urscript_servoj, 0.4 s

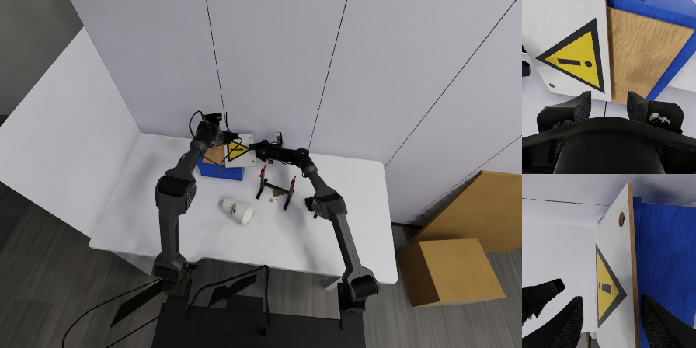R joints 20 163 -144 86 53 -19, 548 95 116, 23 95 -20, 6 -22 -97, 49. L joints -11 118 -103 4 48 -21, 529 225 184, 48 -3 -87, -14 98 -11, 42. Camera -171 22 1090, 52 2 -85, 8 -100 2
servoj([0.3529, 2.8409, -2.5125, 1.5077, 0.9287, -0.3366]) # right
rq_move(131) # right
servoj([-0.1870, 2.0605, -1.8039, 0.0649, 0.8439, -0.3702]) # left
rq_move(149) # left

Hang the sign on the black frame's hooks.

servoj([0.3634, 2.7878, -2.4924, 1.4798, 0.9125, -0.2991]) # right
rq_move(138) # right
rq_move(151) # left
